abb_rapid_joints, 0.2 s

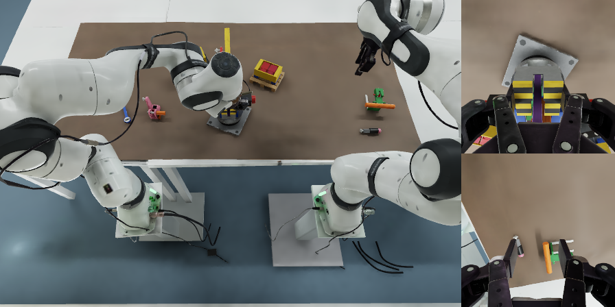R joints 3 -36 -5 -137 -2 102 -76, 369 -422 274, 0 0 -100, 97 -23 0, 50. L joints -60 -21 -6 -142 15 129 108, 261 33 168, 28 2 -96, -2 100 1, 53. Camera -294 6 982, 42 2 -91, 1 -100 -2
T_ROB_R: MoveAbsJ [3.1,-35.9,-4.6,-136.8,-2.1,101.9,-76.1], vmax, fine, tool0;
T_ROB_R: g_MoveTo 50.1;
T_ROB_L: MoveAbsJ [-60.4,-20.6,-5.8,-141.8,14.8,129.0,108.0], vmax, fine, tool0;
T_ROB_L: g_MoveTo 53.3;

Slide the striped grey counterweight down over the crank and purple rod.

T_ROB_R: g_MoveTo 51.0;
T_ROB_L: MoveAbsJ [-60.5,-20.7,-5.9,-142.2,15.3,129.2,107.7], vmax, fine, tool0;
T_ROB_L: g_MoveTo 13.2;
